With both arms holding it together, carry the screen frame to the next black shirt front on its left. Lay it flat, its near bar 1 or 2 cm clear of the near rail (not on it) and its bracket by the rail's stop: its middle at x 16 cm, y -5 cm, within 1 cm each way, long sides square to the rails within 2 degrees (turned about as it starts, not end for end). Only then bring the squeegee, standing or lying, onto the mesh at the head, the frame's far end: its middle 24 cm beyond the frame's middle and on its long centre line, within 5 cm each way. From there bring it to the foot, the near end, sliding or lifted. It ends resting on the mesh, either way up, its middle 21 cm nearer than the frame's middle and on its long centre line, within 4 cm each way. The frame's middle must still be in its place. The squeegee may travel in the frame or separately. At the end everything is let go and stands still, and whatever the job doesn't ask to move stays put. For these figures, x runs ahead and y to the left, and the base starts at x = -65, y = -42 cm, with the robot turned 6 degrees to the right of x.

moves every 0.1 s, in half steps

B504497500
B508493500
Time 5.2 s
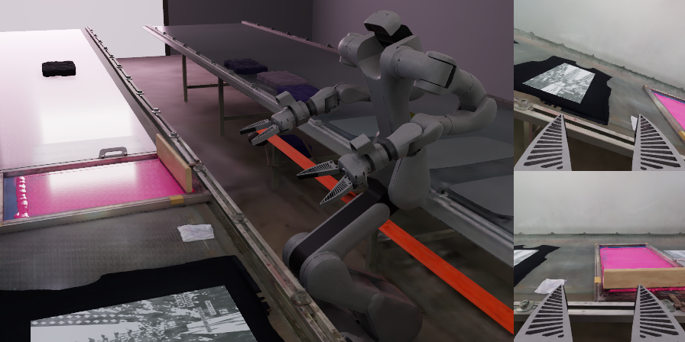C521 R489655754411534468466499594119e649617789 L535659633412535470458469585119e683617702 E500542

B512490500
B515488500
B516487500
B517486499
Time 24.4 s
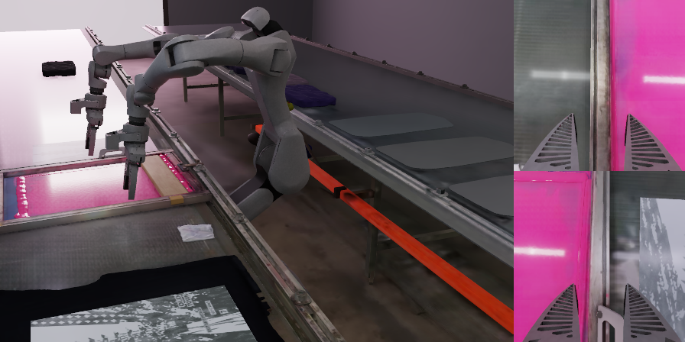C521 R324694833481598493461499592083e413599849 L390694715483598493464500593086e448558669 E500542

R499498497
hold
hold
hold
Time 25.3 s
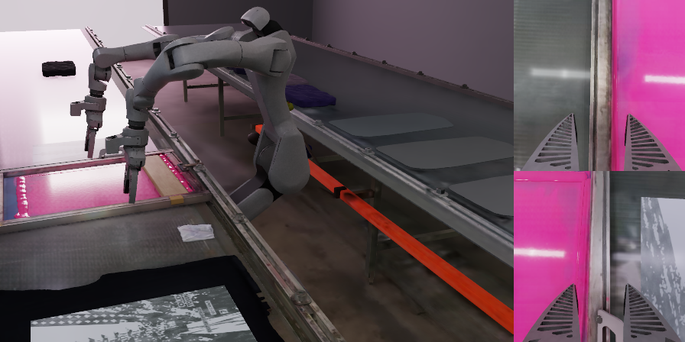C521 R323697833480598492461499592083e413600848 L390698715484599494462500593086e447561670 E500542

R506532500 L500528500
R506526500 L500522500
R504524499 L498520499
R504522499e500496500 L499518497
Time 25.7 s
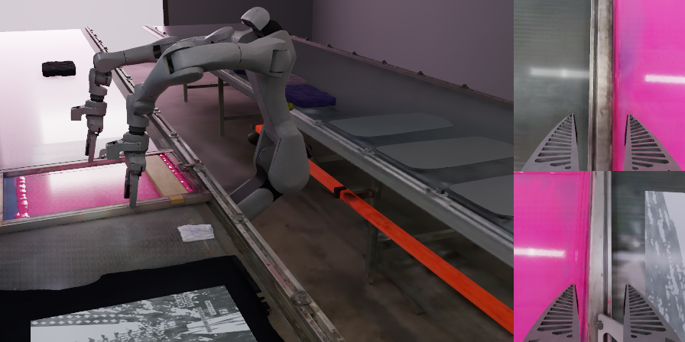C521 R324703833481598493461500592083e413601848 L390702715484599494462500593086e446564671 E500542

R504518499e499492502 L499514497
R488500498 L498512499
R492504497 L498514499
R498512499 L500514500
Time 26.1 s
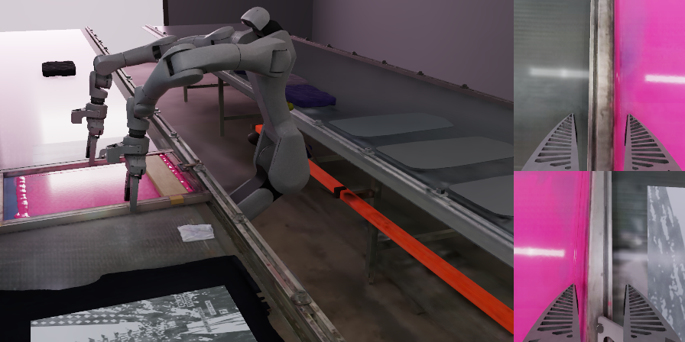C521 R323704833481598493461499592083e413601848 L390705715484599494462500593086e445565671 E500542

R501514498 L500514500
R504512499 L498510499
R504508501498500499460 L498504499500500500460
R504506501498500499460 L498502499500500500460
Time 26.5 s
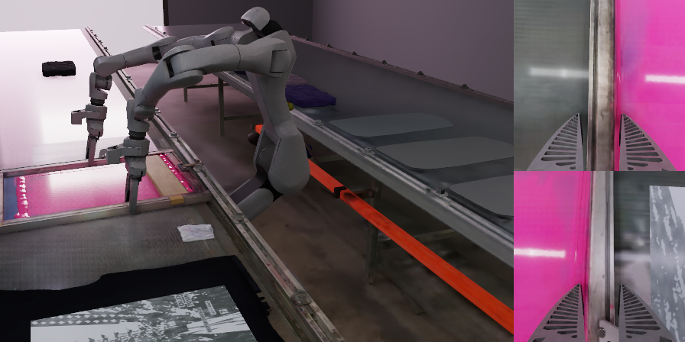C521 R323705832480598491461500592053e413601848 L390706715484599494462500593056e445566671 E500542

R505506504501500498460 L498502499500502500460
R505506504501500498460 L501500498500502500460
R505504504501500498460 L501500498500500500460
R505504504503500499460 L500502500500500500460
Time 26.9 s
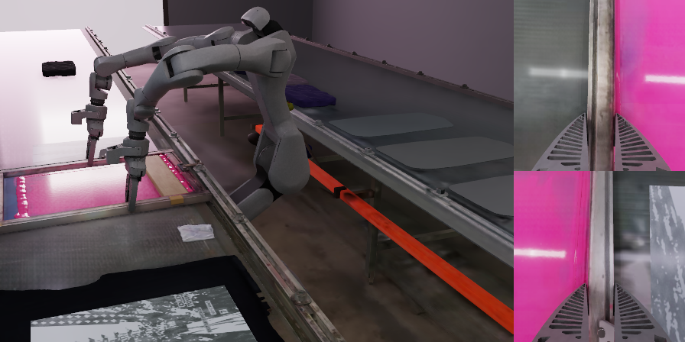C521 R323705832480598491461501592044e413601848 L390706715484599494462500593045e445566671 E500542

R505504504
R505504504
R505504504
R505504504
R505504504
R505504504
R505504504
R505504504
R505504504
R505504504
R505504504
R505504504
R505504504
R505496504 L501490498
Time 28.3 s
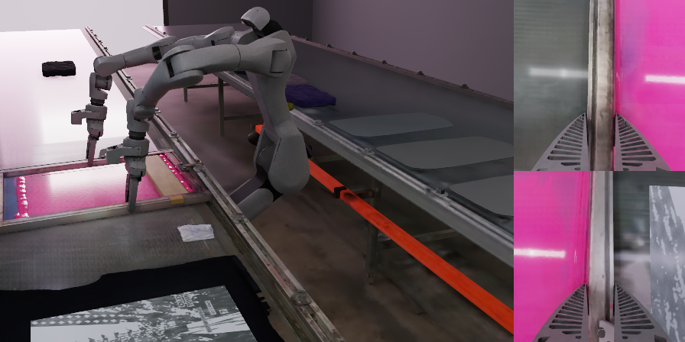C521 R323705832480598492461500592044e413601848 L390706715484599494462500593045e445566671 E500542

R505486504 L501482498
R505472504 L500468500
R497458503 L496454501
R495450502 L496448501
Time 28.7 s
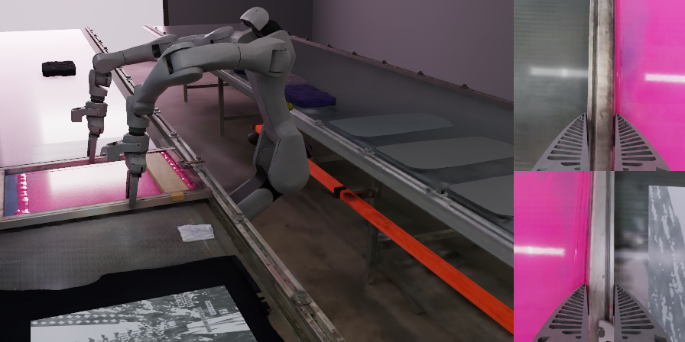C521 R325701832482598492461500592044e413600848 L391702715485599494463500593045e446563670 E500542

R494448500 L494448498
R499458485 L500456483
R504466470e504480512 L505464468
R512480453e507486511 L511478451
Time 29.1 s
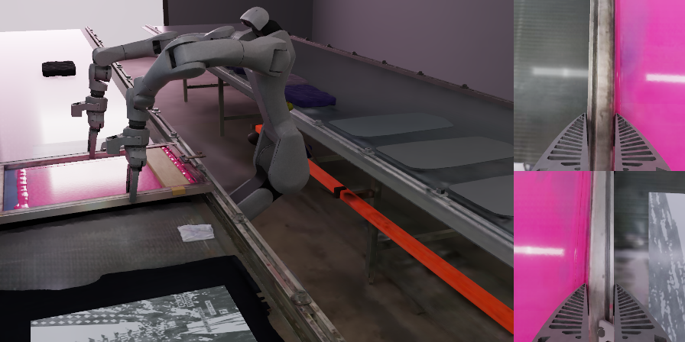C521 R327696828483598493461500592044e413597850 L393696710486599494463500593045e449559666 E500542

R510482442499502504490 L511486440499500504490
R512488436 L512488432
R520494439 L517488434
R520496439 L515488435502502501490
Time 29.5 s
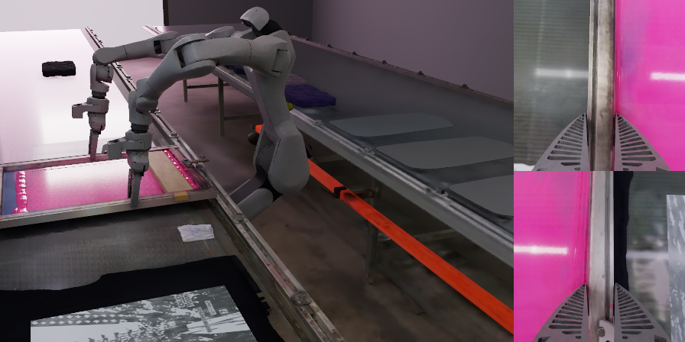C521 R331695815482598492462500593044e413597850 L396695697485599494463500593045e455557658 E500542

R516494438 L513488434e538476471
R511496445 L511488440e533476480
R509494452 L505484449
R504494465e500490500 L501486462
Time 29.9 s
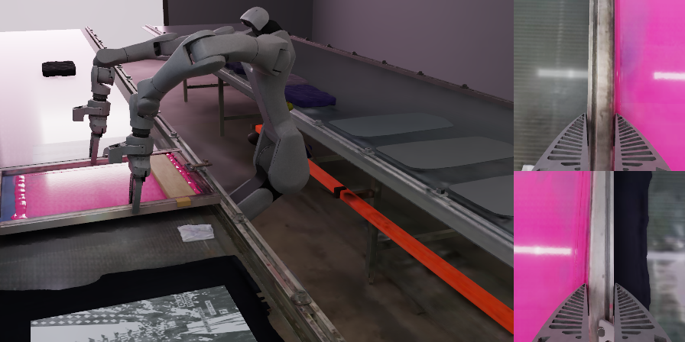C521 R335695804482598492462501593044e413598849 L400695686485599494464500593045e461554653 E500542

R502496477e499488502 L501488473
R491486488 L494488487
R487486495 L489488494
R492492499 L494492500
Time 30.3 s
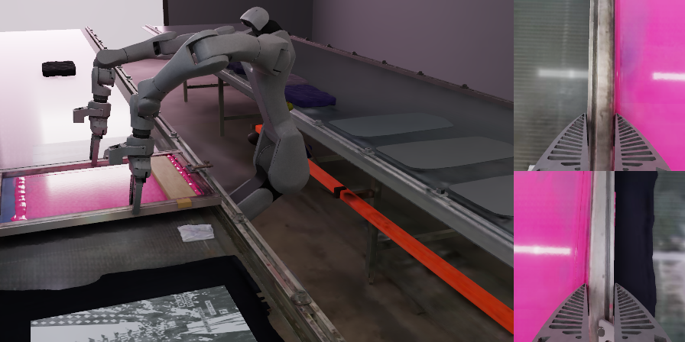C521 R336695802482598492462500592044e412597849 L400695684485599494464500593045e463554651 E500542

R494492500 L494492500
R493492502 L494492500
R492492499 L494492498
R494494500 L494492498
R496494501 L496494501
R496496501 L497496501
R497496501 L498496499
R497496501
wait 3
B502504500
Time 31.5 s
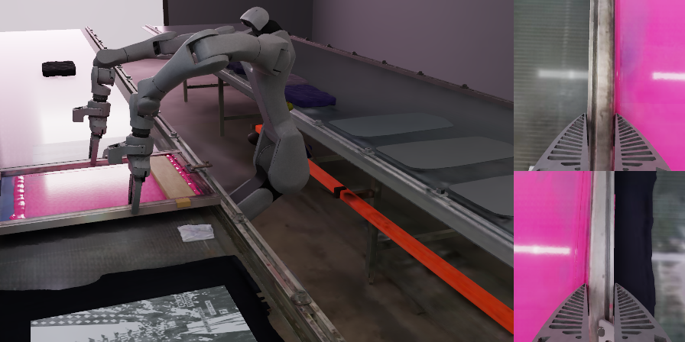C521 R335694802482598492462500592044e412597848 L400694683484599494464500593045e463553651 E500542

B502509500
B502514500
B502518500
B502520500
B502520500
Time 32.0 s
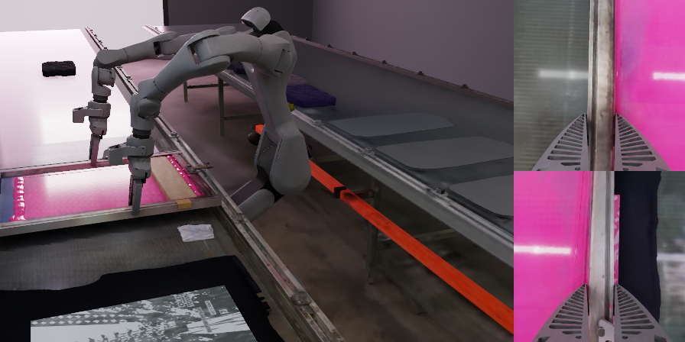C521 R336694798481598492462500593044e414597845 L401694680484599494464500593045e464553648 E500542

B502521500
B503521500
B503521500
B503521500
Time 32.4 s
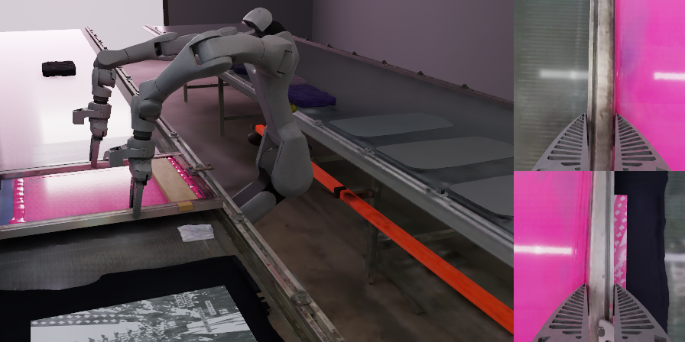C521 R338694794481598492462500592044e415597841 L402694675484599494464500593045e466553643 E500542

B503521500
B502521500
B502521500
B502521500
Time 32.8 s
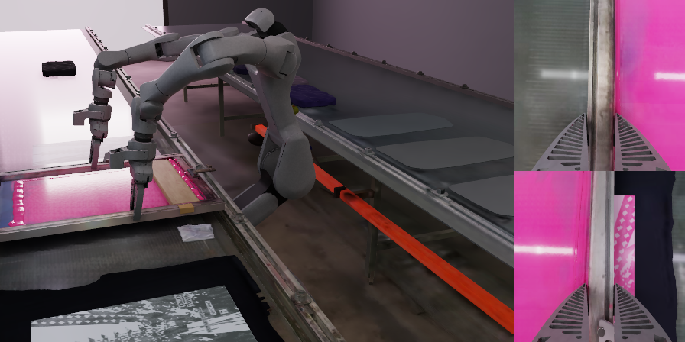C521 R339694789481598492462500592044e417597836 L404694671484599494464500593045e467553638 E500542

B503521500
B503521500
B503521500
B503521499
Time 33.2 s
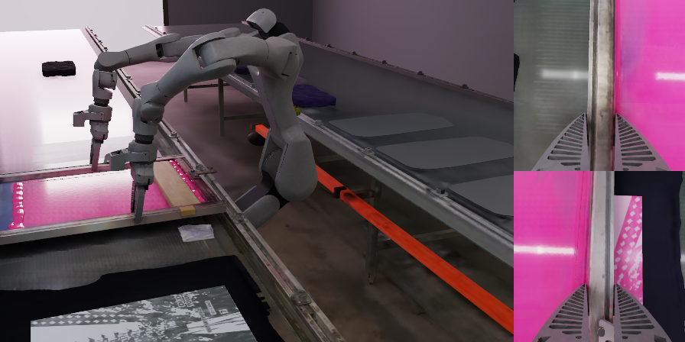C521 R341694784481598492462500592044e418597831 L405694666484599494464500593045e469553634 E500542

B502521500
B502521500
B502521500
B503521500
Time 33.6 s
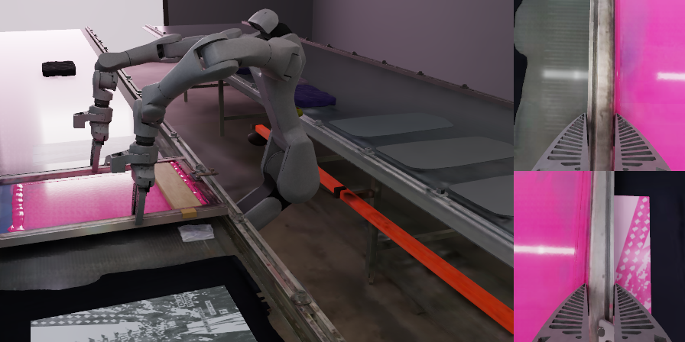C521 R342694780481598492462500592044e420597827 L407694662484599494464500593045e470553629 E500542

B503521500
B503521500
B503521500
B502521500
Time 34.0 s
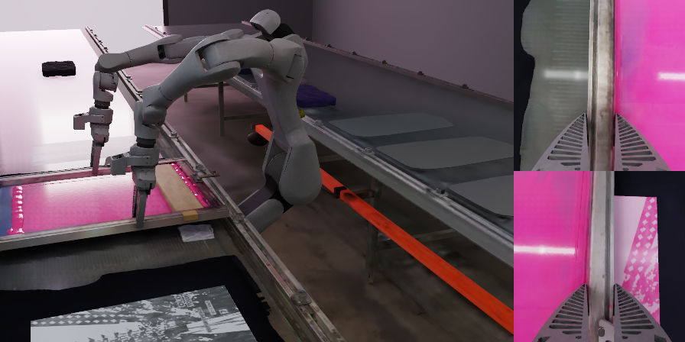C521 R344694775481598492462500592044e421597822 L408694657484599494464500593045e472553625 E500542

B502521500
B502521500
B503521500
B503521499
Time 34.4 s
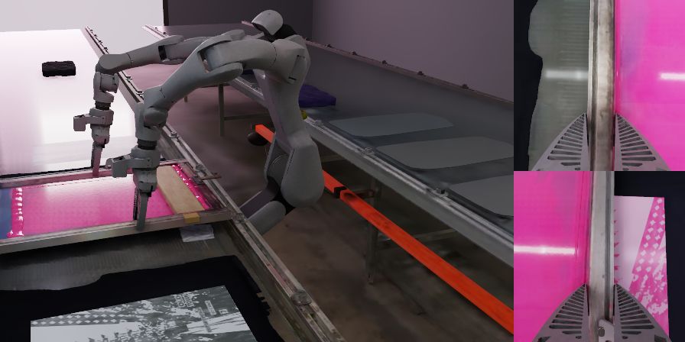C521 R345694770481598492462500592044e423597817 L410694652484599494464500593045e473553620 E500542

B503521499
B503521500
B502521500
B502521500
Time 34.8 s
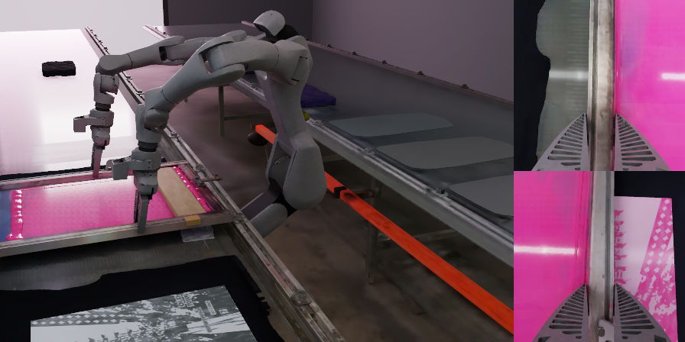C521 R347694766481598492462500592044e424597813 L411694648484599494464500593045e475553615 E500542

B502521500
B503521500
B503521500
B503521500
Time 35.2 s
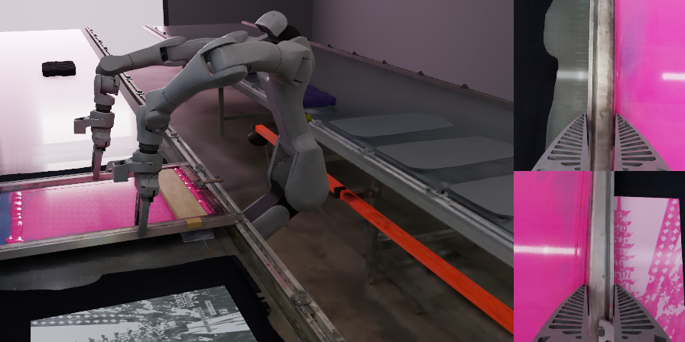C521 R348694761481598492462500592044e426597808 L413694643484599494464500593045e476553611 E500542

B503521500
B502521500
B502521500
B502521500
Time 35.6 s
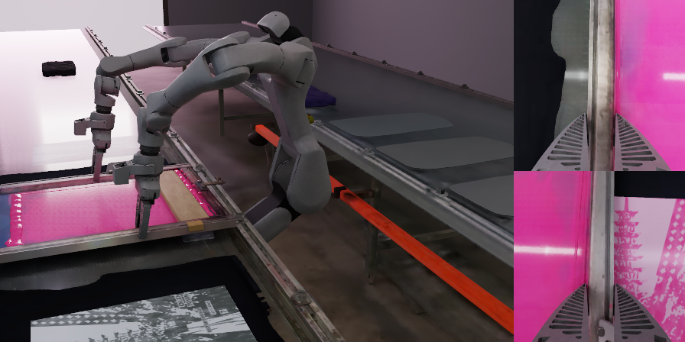C521 R350694757481598492462500592044e427597804 L414694638484599494464500593045e478553606 E500542

B502521500
B503521500
B503521500
B503521500
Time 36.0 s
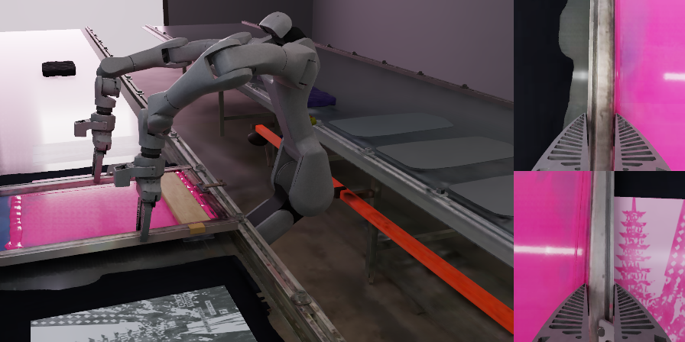C521 R351694752481598492462500592044e429597799 L416694634484599494464500593045e479553601 E500542

B503521500
B503521500
B502521500
B502521500
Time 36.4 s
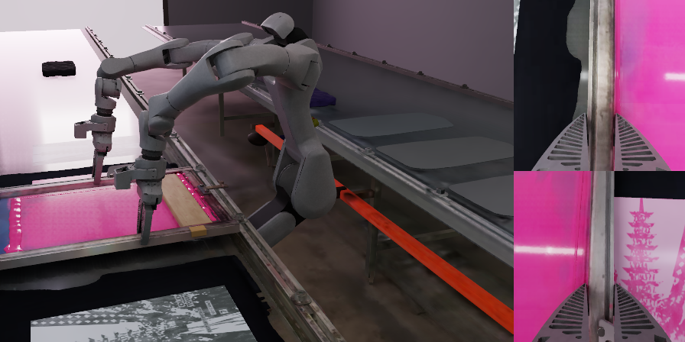C521 R353694747481598492462500592044e430597794 L417694629484599494464500593045e481553597 E500542

B502521500
B503521500
B503521500
B503521500
